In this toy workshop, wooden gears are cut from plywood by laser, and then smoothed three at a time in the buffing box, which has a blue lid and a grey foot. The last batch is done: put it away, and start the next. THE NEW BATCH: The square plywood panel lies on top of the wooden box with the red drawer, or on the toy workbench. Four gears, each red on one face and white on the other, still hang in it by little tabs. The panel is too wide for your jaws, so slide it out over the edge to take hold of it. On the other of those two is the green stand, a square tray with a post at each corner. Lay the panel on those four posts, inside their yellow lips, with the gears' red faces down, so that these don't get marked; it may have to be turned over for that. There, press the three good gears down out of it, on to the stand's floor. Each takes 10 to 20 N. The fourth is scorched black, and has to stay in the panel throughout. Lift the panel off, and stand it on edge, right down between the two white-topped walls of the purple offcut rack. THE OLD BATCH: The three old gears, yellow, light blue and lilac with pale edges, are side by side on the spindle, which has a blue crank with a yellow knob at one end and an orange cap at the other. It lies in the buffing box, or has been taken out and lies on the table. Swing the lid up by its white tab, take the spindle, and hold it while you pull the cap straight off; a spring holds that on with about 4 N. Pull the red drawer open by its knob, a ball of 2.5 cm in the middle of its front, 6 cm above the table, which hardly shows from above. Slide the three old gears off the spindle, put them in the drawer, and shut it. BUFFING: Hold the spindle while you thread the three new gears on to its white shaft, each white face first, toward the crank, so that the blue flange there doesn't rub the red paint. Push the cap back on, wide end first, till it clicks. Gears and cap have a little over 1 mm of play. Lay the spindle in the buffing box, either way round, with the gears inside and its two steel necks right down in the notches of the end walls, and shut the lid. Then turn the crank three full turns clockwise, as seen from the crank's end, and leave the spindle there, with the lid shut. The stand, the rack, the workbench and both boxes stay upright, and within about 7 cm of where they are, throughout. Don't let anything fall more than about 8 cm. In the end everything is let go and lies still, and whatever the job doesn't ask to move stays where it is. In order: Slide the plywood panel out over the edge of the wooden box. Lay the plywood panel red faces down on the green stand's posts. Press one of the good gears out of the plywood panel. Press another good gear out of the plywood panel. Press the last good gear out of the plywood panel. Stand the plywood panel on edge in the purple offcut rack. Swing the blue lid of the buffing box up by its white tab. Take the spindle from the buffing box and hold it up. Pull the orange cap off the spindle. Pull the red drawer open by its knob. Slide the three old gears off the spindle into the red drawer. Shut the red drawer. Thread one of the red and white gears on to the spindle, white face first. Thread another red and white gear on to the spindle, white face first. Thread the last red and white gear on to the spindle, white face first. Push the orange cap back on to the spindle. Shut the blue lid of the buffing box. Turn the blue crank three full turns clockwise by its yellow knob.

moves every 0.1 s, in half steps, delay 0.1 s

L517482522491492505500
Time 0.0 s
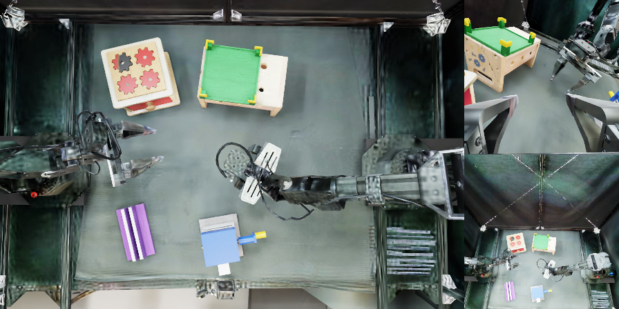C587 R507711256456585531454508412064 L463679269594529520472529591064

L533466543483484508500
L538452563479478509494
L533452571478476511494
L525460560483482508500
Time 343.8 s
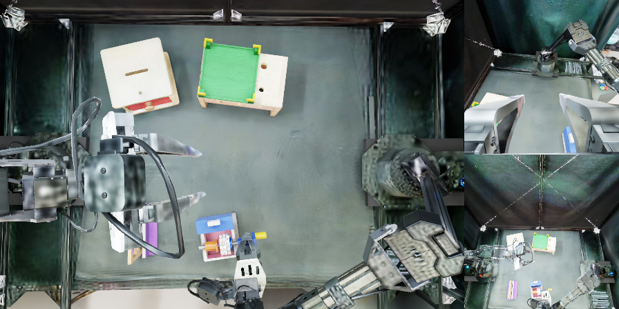C587 R512694211490575565509566425017 L494602253587549504494503600046

R498512498499496504490
R498512498
R498510498
R499502496
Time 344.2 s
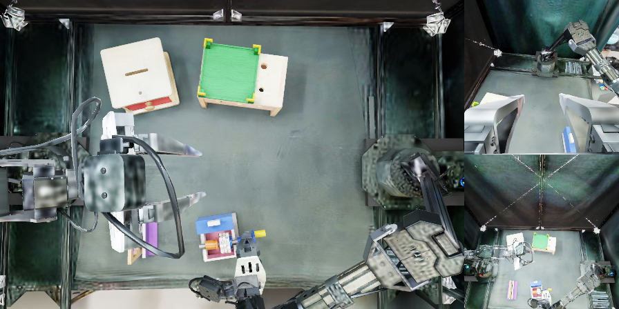C587 R511697211489575565509566425017 L494602253587549504494503600046

hold
hold
R501498496
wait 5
R501502496
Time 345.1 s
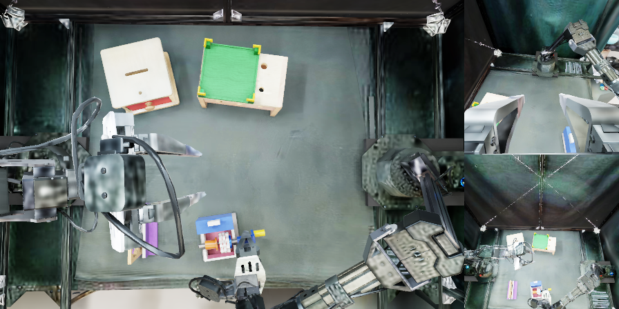C587 R511697211488575565509566426017 L494602253587549504494503600046

R501502494500498502490
R501502496
hold
hold
hold
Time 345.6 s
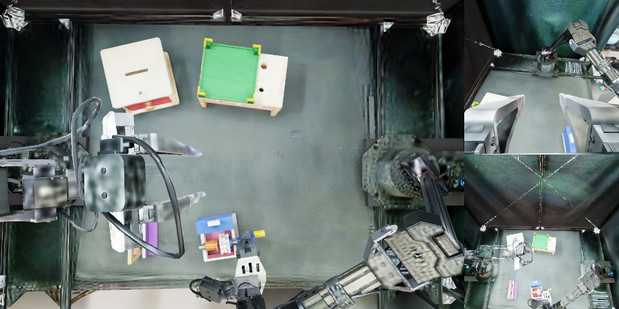C587 R511697211487575565509566426017 L494602253587549504494503600046

hold
R502504498
R504510501
R504512502
R502512502
R500514500
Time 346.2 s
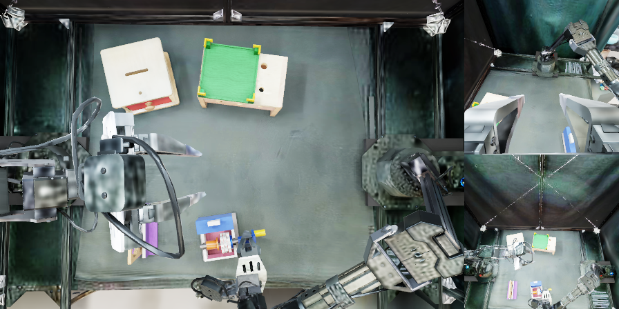C587 R512699211487575565509566426017 L494602253587549504494503600046

R500516500
R500512500
R500516500
R500522502
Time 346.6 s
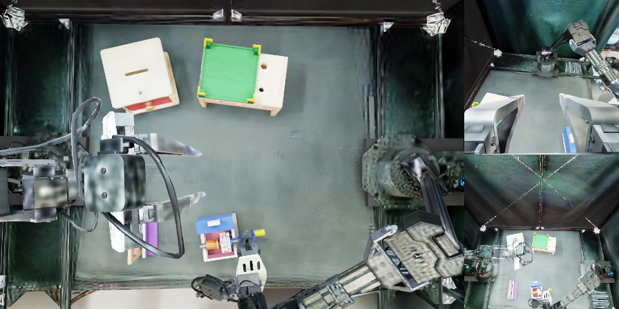C587 R512700211487575565509566425017 L494602253587549504494503600046

R502524502
R502520502
R501520504
R502522502
